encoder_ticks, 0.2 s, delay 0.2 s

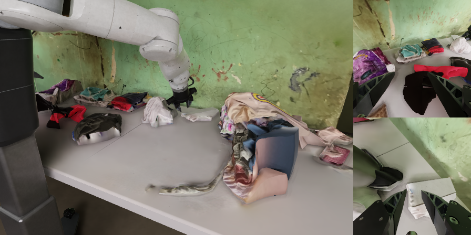R joints -18 -56 -11 -53 55 27 12, 630 -235 50, 53 11 -84, 67 -66 33, 35. L joints 101 -74 -141 -114 19 37 -82, 355 411 199, 76 -28 -58, -35 -94 -2, 80. Camera -315 -665 442, 82 41 -39, 45 -89 0
1844,1406,1917,1450,2671,2359,2183,35,3195,1203,446,749,2265,2471,1116,80

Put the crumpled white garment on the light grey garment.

1873,1463,1961,1339,2733,2460,2126,35,3195,1203,446,749,2265,2471,1116,80
